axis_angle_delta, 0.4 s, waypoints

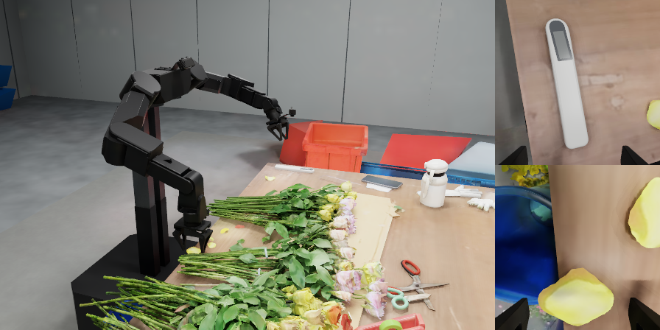R 362 -530 14, 0 -1 -100, 100 -1 0, 65. L 418 323 147, 46 -24 -85, -18 -97 17, 59. Camera 973 -1739 788, -31 89 -34, 94 33 0

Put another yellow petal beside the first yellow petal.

right position: 0.1 0.4 0.0; rotation: 0.91 -0.42 -0.02 0.6; gripper: 6.0
left gripper: 6.0
